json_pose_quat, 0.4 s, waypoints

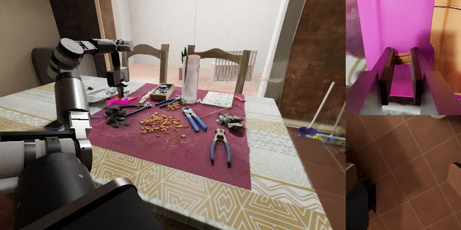R 333 -530 157, 29 4 -96, 1 -100 -4, 74. L 477 980 15, 0 0 -100, -89 -45 0, 13. Base. Head 50 28. Camera 105 38 387, 57 68 -46, 77 -64 0
{"right": {"position": [0.333, -0.530, 0.157], "rotation": [0.020, -0.989, 0.000, -0.145], "gripper": 0.074}, "left": {"position": [0.477, 0.980, 0.015], "rotation": [0.001, -0.851, 0.524, -0.001], "gripper": 0.013}, "base": [0.000, 0.000, 0.000], "head": [0.873, 0.487]}

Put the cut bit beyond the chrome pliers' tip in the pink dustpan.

{"right": {"position": [0.333, -0.530, 0.156]}, "left": {"rotation": [0.001, -0.850, 0.526, -0.001], "gripper": 0.028}, "head": [0.871, 0.487]}
